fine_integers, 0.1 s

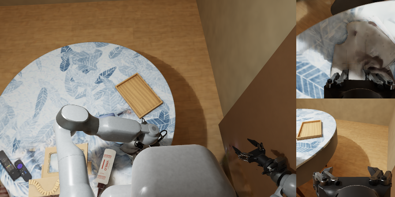R 288 -457 199, 75 30 -60, 36 -93 -1, 89. L 360 26 27, 10 8 -99, -63 78 0, 34. Camera 11 12 1279, 46 -2 -89, -6 -100 -1
28844,-45657,19894,-26151,-4803,-13100,8940,36038,2576,2654,-10125,28506,607,3423

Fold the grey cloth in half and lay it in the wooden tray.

28844,-45657,19894,-26151,-4803,-13100,8940,36137,2589,5337,-10126,28477,566,0
